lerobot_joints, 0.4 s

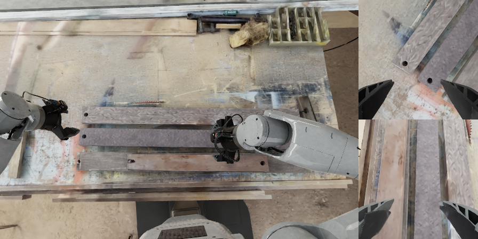R joints 11 -17 -37 -131 46 37 27, 270 -131 111, 5 40 -91, 99 -11 1, 79. L joints 17 -8 -5 -96 -23 37 -61, 393 377 126, 14 -19 -97, -87 -50 -3, 78. Camera 169 -16 911, 24 1 -97, -9 -100 -3
{"right_j1.pos": 10.8, "right_j2.pos": -17.2, "right_j3.pos": -37.2, "right_j4.pos": -131.4, "right_j5.pos": 45.7, "right_j6.pos": 36.9, "right_j7.pos": 27.4, "right_grip.pos": 100, "left_j1.pos": 17.0, "left_j2.pos": -8.3, "left_j3.pos": -5.1, "left_j4.pos": -95.6, "left_j5.pos": -23.3, "left_j6.pos": 36.8, "left_j7.pos": -60.7, "left_grip.pos": 99}

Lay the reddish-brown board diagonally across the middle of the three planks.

{"right_j1.pos": 7.9, "right_j2.pos": -19.9, "right_j3.pos": -36.7, "right_j4.pos": -134.1, "right_j5.pos": 49.1, "right_j6.pos": 38.9, "right_j7.pos": 20.8, "right_grip.pos": 100, "left_j1.pos": 17.9, "left_j2.pos": -5.4, "left_j3.pos": -5.2, "left_j4.pos": -94.5, "left_j5.pos": -26.5, "left_j6.pos": 36.8, "left_j7.pos": -58.1, "left_grip.pos": 100}
